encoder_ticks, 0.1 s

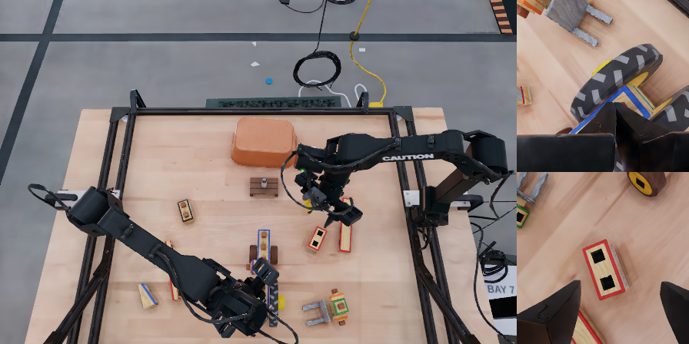R joints -10 92 65 -55 -28 -46, -27 -148 127, -43 20 -88, 73 65 -22, 53. L joints -32 122 105 -47 -15 17, -232 0 143, -1 -50 -87, -70 62 -35, 0. Camera -298 -4 1021, 41 1 -91, 0 -100 -1
1935,3096,2789,1418,1734,1522,53,1689,3436,3246,1512,1878,2245,0

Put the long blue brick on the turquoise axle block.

1919,3050,2688,1482,1726,1303,54,1689,3436,3246,1512,1878,2245,0
